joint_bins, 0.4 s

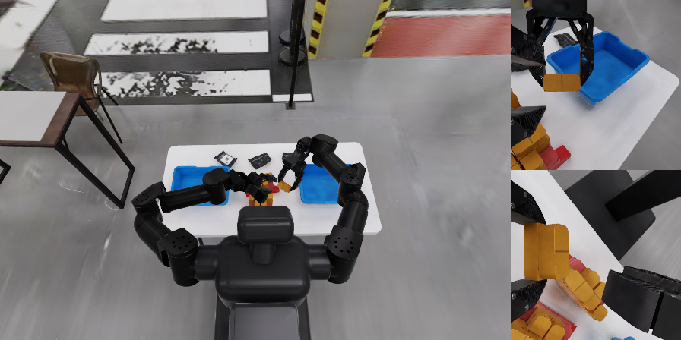R joints -75 -27 92 -47 -21 -32 88, 457 -127 196, -42 33 -85, 65 75 -3, 62. L joints -63 46 -81 -123 -10 22 -42, 423 -53 269, 28 -64 -72, -58 49 -66, 47. Camera -197 2 1437, 52 2 -86, 0 -100 -2

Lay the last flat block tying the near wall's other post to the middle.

128 131 127 126 124 136 130 52 128 128 128 128 128 128 128 113
